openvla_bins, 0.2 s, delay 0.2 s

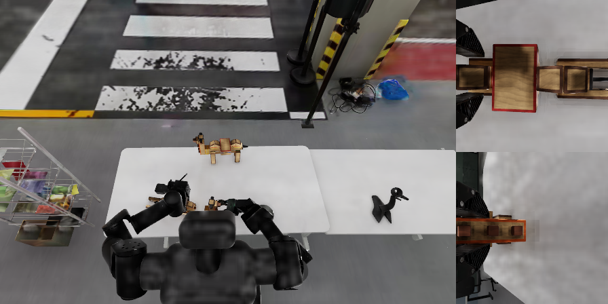R -83 323 1383, -85 18 50, -13 85 -52, 31. L -240 298 1383, -1 53 85, 14 -84 53, 48. Camera 1429, 2 -53 -85

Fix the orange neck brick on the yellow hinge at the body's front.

127 128 128 129 128 127 44 128 128 128 128 128 128 126
